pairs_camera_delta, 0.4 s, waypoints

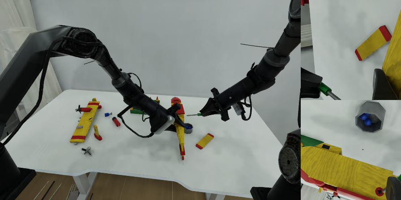R 216 51 626, -59 54 60, 1 75 -66, 9. L 113 107 613, 79 55 27, -61 66 43, 30. Camera 511, 0 -85 -52

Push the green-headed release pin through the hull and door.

R: position x=-6 y=+0 z=+0 rotation rx=+0.0 ry=+0.9 rz=+0.6 grip=-9 | L: position x=+0 y=+0 z=+0 grip=-30
